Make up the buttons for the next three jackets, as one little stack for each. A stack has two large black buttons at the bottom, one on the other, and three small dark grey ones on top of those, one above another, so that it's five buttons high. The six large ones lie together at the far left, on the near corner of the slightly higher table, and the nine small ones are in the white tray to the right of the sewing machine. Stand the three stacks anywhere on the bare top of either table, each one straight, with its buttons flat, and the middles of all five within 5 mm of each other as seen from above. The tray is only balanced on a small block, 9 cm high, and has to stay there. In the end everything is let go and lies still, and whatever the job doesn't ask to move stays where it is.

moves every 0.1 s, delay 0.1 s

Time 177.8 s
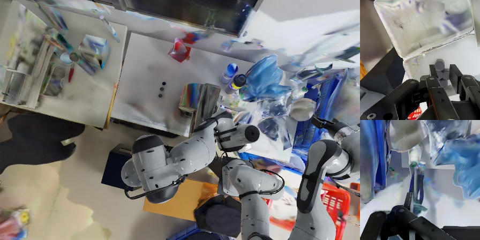C586 R661741272508587548402500518088e582693146 L572809254497600501550501587023e480676224

L502518500
L502513500
L502510500
L502507500
L501506500
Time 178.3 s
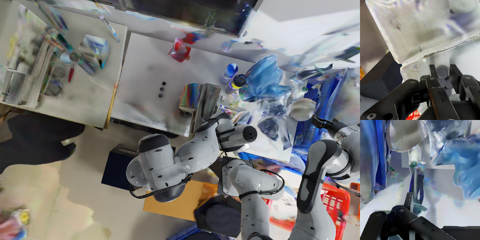C586 R661741272508587548402500518088e582693146 L572816254497600501550501587023e485677225

L501503500
L501502500
L501502500
L501502500
L501502500
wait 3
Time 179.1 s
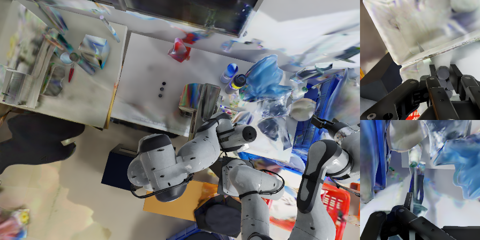C586 R661741272508587548402500518088e582693146 L572817254497600501550501587023e487677225

L501500500500500500478
L501500500500500500478
L500499500500500500482
L499498500500500500487
L499492500500500500487
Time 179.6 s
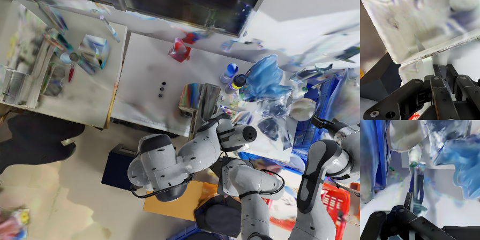C586 R661741272508587548402500518088e582693146 L572817254497600501550500587014e486677225

L499486500500500500487
L500474499
L501468499
L503458498500500499490
L504452497
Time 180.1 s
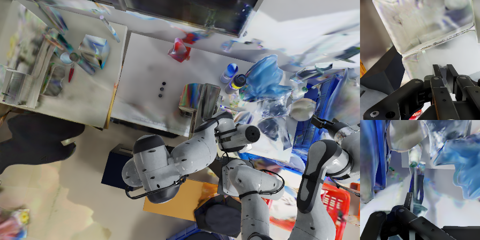C586 R661741272508587548402500518088e582693146 L573806253498600501550500587014e480676224

L503456497499500499490
L503464498
L502478499
L502483498
L500490499
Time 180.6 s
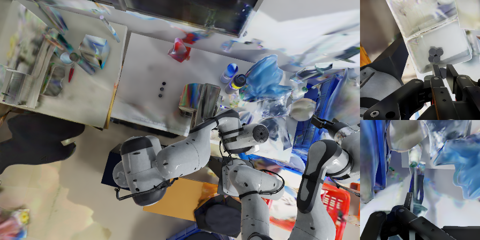C586 R661741272508587548402500518088e582693146 L576789252499600500550501586014e471675223

L499496500
L498499500
hold
hold
hold
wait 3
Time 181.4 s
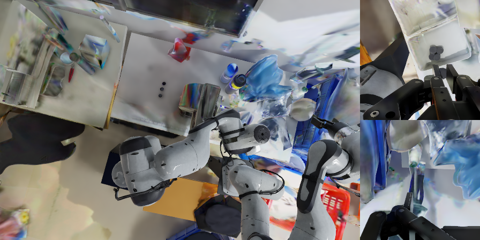C586 R661741272508587548402500518088e582693146 L576787252499600500550501587014e469675223

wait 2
L499493504
L498487507
L496473514500496499490
L494465517500492499490
L488454524500486500490
L483449528500482501490
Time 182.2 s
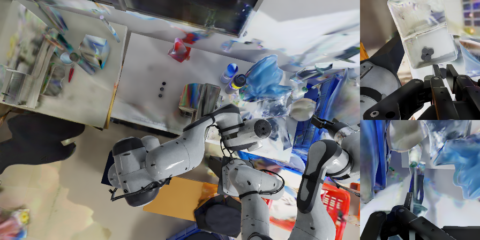C586 R661741272508587548402500518088e582693146 L573775258501600500542500591014e463675222

L473452533500481501490
L465458533500481500490
L456471531500481500490
L450479530500481500490
L445491528500481500490
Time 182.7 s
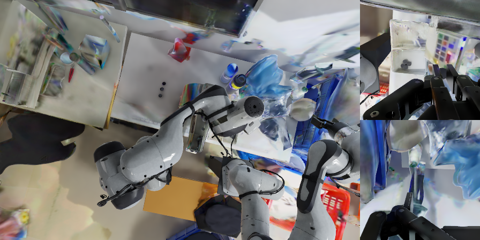C586 R661741272508587548402500518088e582693146 L556754274500600500507500600014e450677218

L443498527500481500490
L442501526500481500490
L443501526500481500490
L443504526500481500490e486508476
L443508526500480500490e491507476
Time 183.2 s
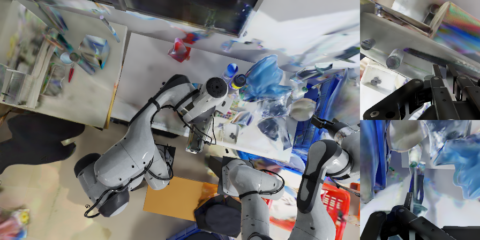C586 R661741272508587548402500518088e582693146 L526752289500600500470500595014e436681210

L447518527500480500490
L451525528500481499490
L457537528500481499490
L460542527501481500490
L469550525500481501490
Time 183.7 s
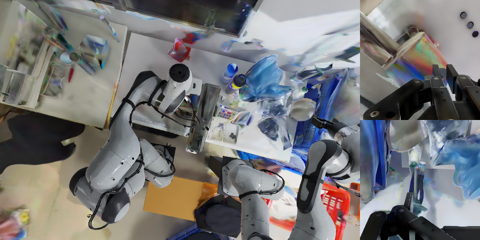C586 R661741272508587548402500518088e582693146 L499765303500600500437501578014e435683203

L474554525500481500490
L477556525500481500490
L476556525501481500490
L477556524501481500490
L476556524501481500490
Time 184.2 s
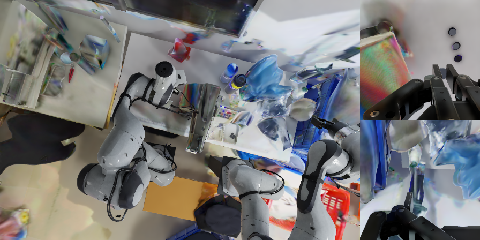C586 R661741272508587548402500518088e582693146 L484792314500600499413500550014e447678213

L477557523500480500490
L478557523500480500490
L484550520500485500490
L489541517501490500490
L495527510501495499490
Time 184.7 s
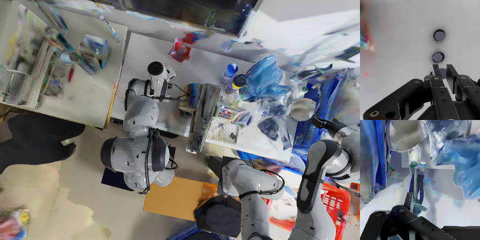C586 R661741272508587548402500518088e582693146 L473820324499600499402499520014e465677236

L496521505
L500510502
L500503502
L499499502
hold
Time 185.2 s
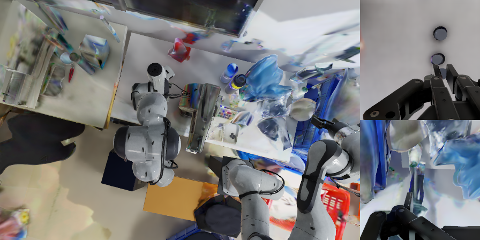C586 R661741272508587548402500518088e582693146 L472827326500600500401500517014e474679244

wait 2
L500503500
L500507499
L500516498
L500522498
L501519499
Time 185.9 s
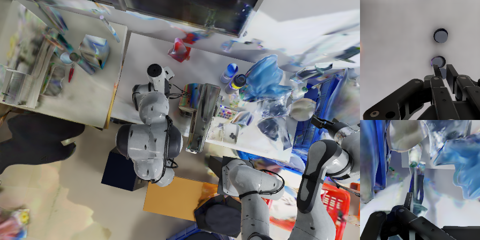C586 R661741272508587548402500518088e582693146 L472831325500600500401500517014e476680246

L501512501
L500508502
L499509501
L500509501
L501506502
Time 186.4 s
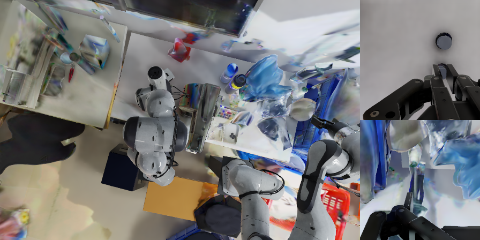C586 R661741272508587548402500518088e582693146 L472837324500600500401500517014e480683252

L500503501
L499503501
L500502501
L500502501
hold
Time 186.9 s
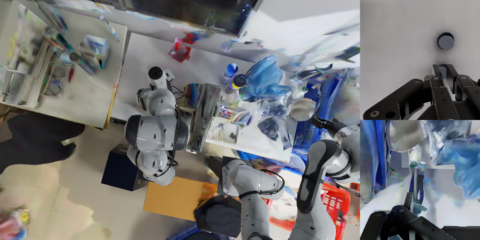C586 R661741272508587548402500518088e582693146 L472838325500600500401500517014e481683253

hold
hold
hold
hold
hold
L500500500500500500514
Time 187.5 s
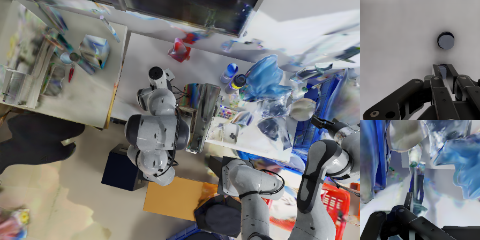C586 R661741272508587548402500518088e582693146 L472838325500600500401500517014e482684253

L500500500500500500509
L500500500500500500509
L500499500
L500496500
L500492500
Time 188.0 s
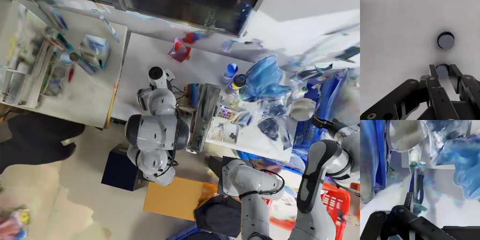C586 R661741272508587548402500518088e582693146 L472838325500600500401500517023e481683252

L500485499
L501481497
L504470494
L507462492
L513448486499499500500
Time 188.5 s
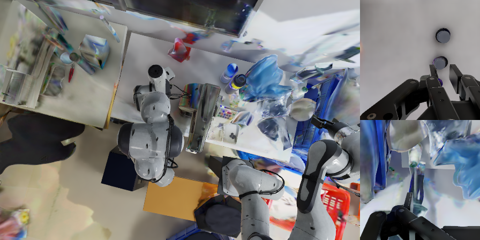C586 R661741272508587548402500518088e582693146 L473828325500600501402500517023e474680244

L515441482
L520439479500498501500
L521442478500497501500
L523445477
L523444477499498501500
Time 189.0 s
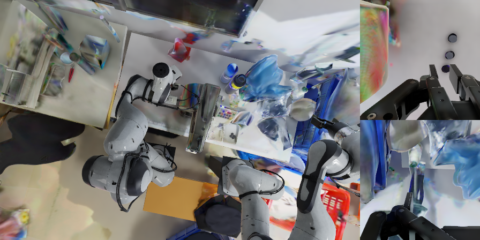C586 R661741272508587548402500518088e582693146 L484799316501600500401501515023e448677217

L522442478
L522443477499498500500
L526446476
L529449475500498500500
L538455474e501502490
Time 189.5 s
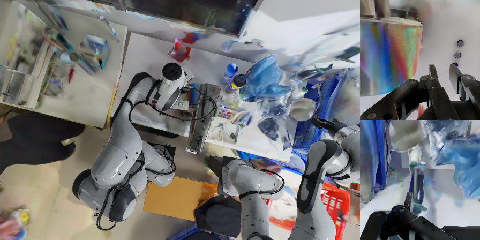C586 R661741272508587548402500518088e582693146 L496769305501600500401501512023e439682202

L543460473499498501500e506499496
L549472473
L553479474499498501500
L557490474500497500500
L558495475
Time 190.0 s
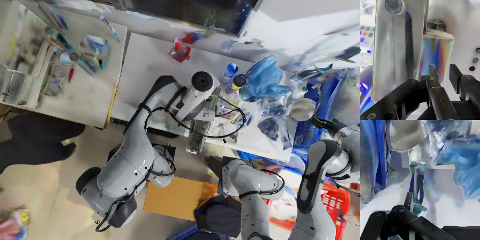C586 R661741272508587548402500518088e582693146 L522753291500600500400500509023e442681202

L558499476500498500500
L559500477
L559502476500498501500
L558504475500497501500
L554514473
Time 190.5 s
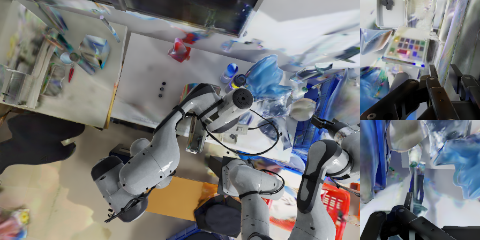C586 R661741272508587548402500518088e582693146 L553753278500600500400500506023e454676209

L551521472500498500500
L540537473
L531545474500498500500
L518556477500497500500
L512558479
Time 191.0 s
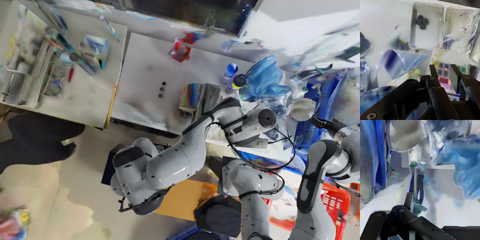C586 R661741272508587548402500518088e582693146 L574771264499600500400499504023e469675216

L507561484500498499500
L506562487
L503554494501498500500
L502545497
L501528500
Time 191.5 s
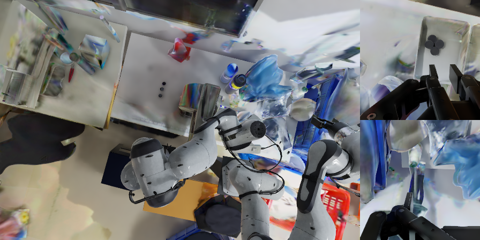C586 R661741272508587548402500518088e582693146 L578801257500600499400500501023e480676222

L500521501
L499509501
L499502501
L499498501
L499498501
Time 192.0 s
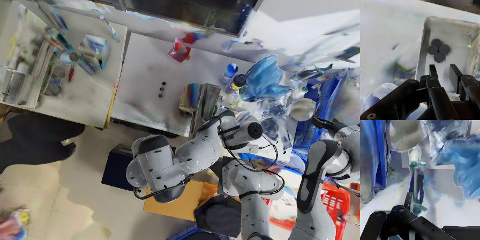C586 R661741272508587548402500518088e582693146 L578808256500600500400500500023e485677224

hold
hold
hold
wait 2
L500506500
L500513500
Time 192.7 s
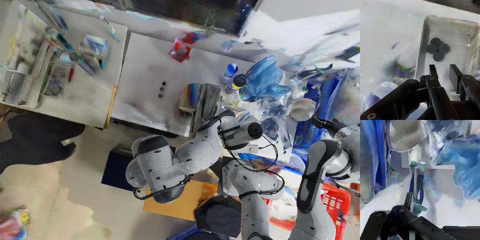C586 R661741272508587548402500518088e582693146 L578808257499600500400499500023e485677224

L501518501
L502518501
L502513501
L501510500
L501507500
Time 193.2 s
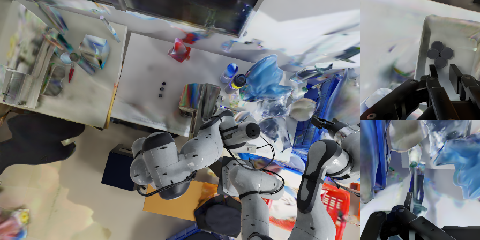C586 R661741272508587548402500518088e582693146 L578815257499600500400499500023e489678227

L501505500
L501502500
L501502500
L501502499
L501502498
L501501497
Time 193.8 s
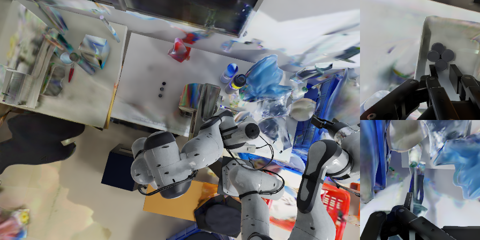C586 R661741272508587548402500518088e582693146 L577817256499600500400499500023e490678227

L501501498
L501501499
hold
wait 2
L501501500500500500478
L501500500500500500478
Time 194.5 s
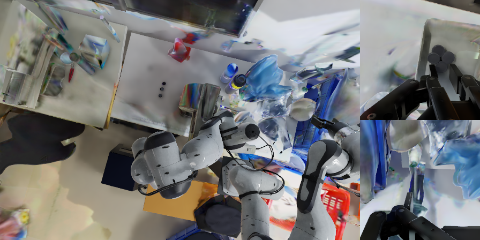C586 R661741272508587548402500518088e582693146 L578817256499600500400499500021e490678227

L501499500500500500482
L500497500500500500487
L500492500500500500487
L499486500499500500487
L499475500
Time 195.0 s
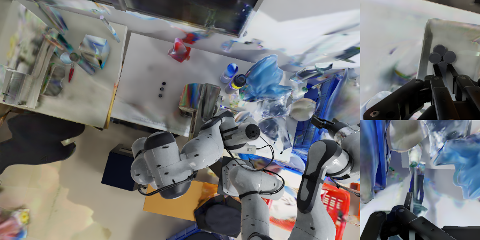C586 R661741272508587548402500518088e582693146 L578815256500600500400500500014e489678226

L498469500
L499459499
L498453499
L498456499
L498464499
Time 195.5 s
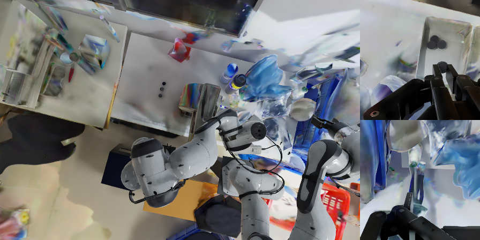C586 R661741272508587548402500518088e582693146 L578797256500600500400500500014e479676221

L499478499
L499484499
L498492499
L499496499
hold
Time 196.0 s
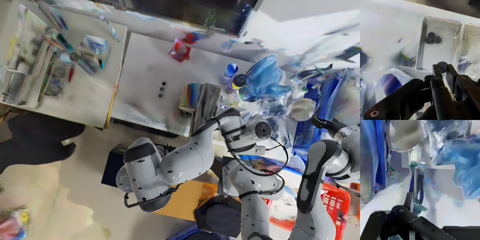C586 R661741272508587548402500518088e582693146 L578787256500600500400500500014e474675218

hold
L498492502
L497485505
L493471511
L491463514
L484452521500501500490
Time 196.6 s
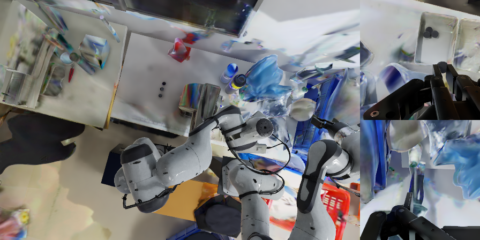C586 R661741272508587548402500518088e582693146 L577780259500600500400500500014e471675217

L479446526500502500490
L466449530500502500490
L458457530500502501490
L449473529500503501490
L445480528
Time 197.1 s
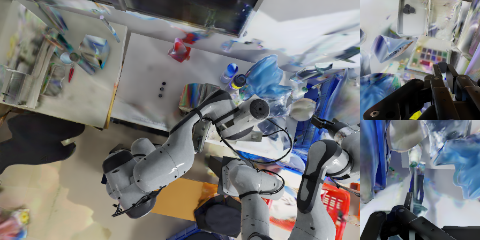C586 R661741272508587548402500518088e582693146 L562756274500600500400500503014e459675212

L440491526499502500490
L439497524
L439501524500502499490
L439500524501503499490
L439504525e484509481
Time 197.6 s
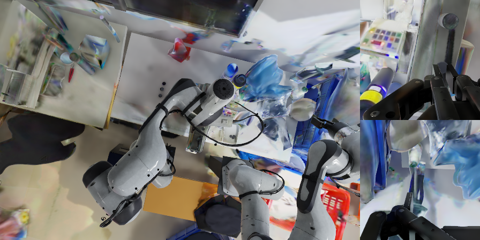C586 R661741272508587548402500518088e582693146 L531752288500600500400500506014e446679204

L441510526500502500490e491506485
L446521529500503501490
L450527531
L458537532500502500490
L463544533
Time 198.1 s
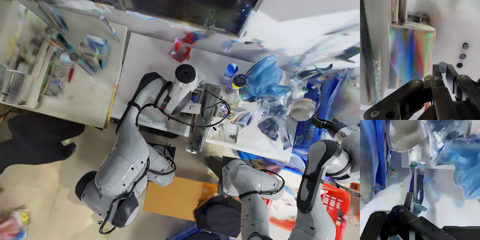C586 R661741272508587548402500518088e582693146 L502761302500600500400500510014e442681200

L472551532500502500490
L476553531500503500490
L478554531
L478554531500502499490
L479554531501503499490
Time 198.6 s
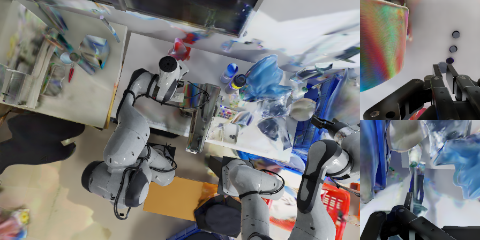C586 R661741272508587548402500518088e582693146 L488788318499600499401499513014e451677215

L480554530
L481555530500502500490
L481556531
L486548526
L490541519500502499490
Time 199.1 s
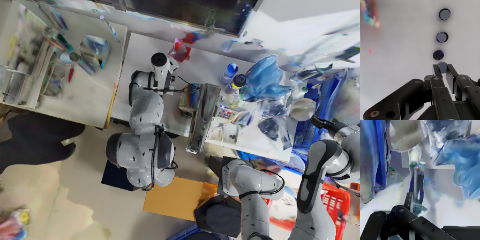C586 R661741272508587548402500518088e582693146 L477816333499600500401499516014e470678240

L496526510
L498519505
L500509502
L501503501
hold
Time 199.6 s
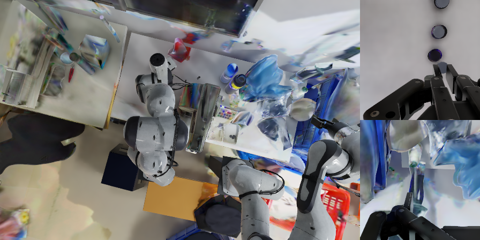C586 R661741272508587548402500518088e582693146 L474828337499600500402500518014e481683252

hold
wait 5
L501504499
L502507498
L502515499
L502521500
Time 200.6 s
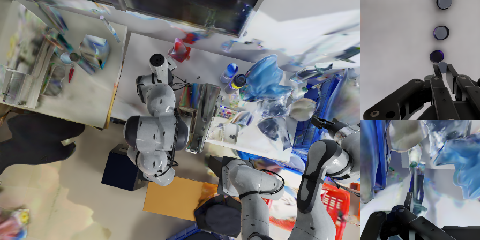C586 R661741272508587548402500518088e582693146 L475829336500600499402500518014e481684253

L501519500
L500513501
L500508502
L499509502
L500509502
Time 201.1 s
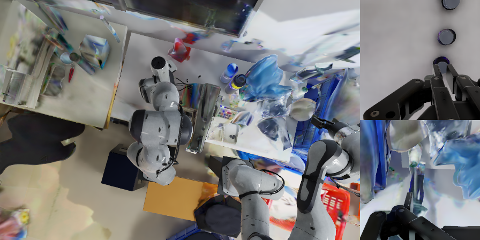C586 R661741272508587548402500518088e582693146 L476836336500600499402500518014e484687258

L500506501
L499502501
L499502501
L499502501
hold
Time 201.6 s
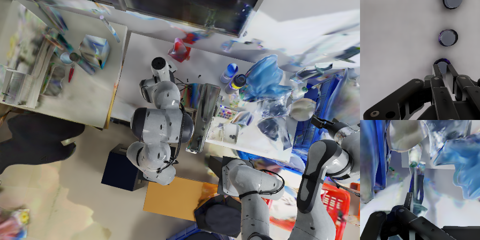C586 R661741272508587548402500518088e582693146 L476838336500600499402500518014e485688259

hold
hold
hold
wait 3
L500500500500500500514
L500500500500500500510
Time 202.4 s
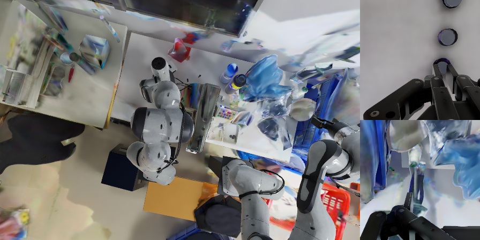C586 R661741272508587548402500518088e582693146 L475839336500600500402500518014e485688259

L500500500500500500510
hold
hold
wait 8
L500496500
L500493500
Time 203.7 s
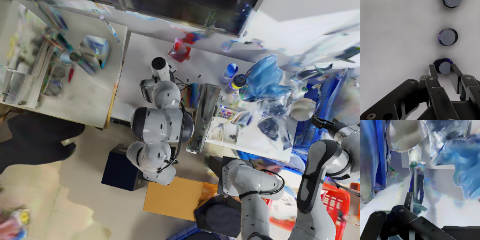C586 R661741272508587548402500518088e582693146 L476839336500600500402500518023e485688259

L500486499
L500482499
L503470495500504501500
L505462492500508501500
L510449483500512500500
